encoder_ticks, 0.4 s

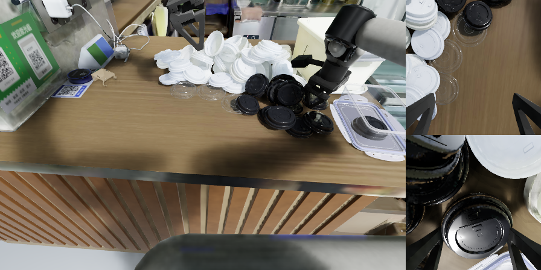R joints -62 45 -49 -92 8 80 -57, 565 -280 17, 16 -6 -99, 65 -75 15, 65. L joints -96 36 -65 -79 29 36 -82, 547 74 199, 1 -34 -94, -100 -3 0, 82. Torso joints 697. Base. Camera 64 62 373, 70 0 -72, 1 -100 1
1343,2565,1487,997,2140,2960,1399,65,958,2462,1305,1150,2379,2458,1119,82,697,0,0,2048

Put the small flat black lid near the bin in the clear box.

1304,2571,1458,987,2145,2976,1373,62,958,2462,1305,1150,2379,2458,1119,83,697,0,0,2048
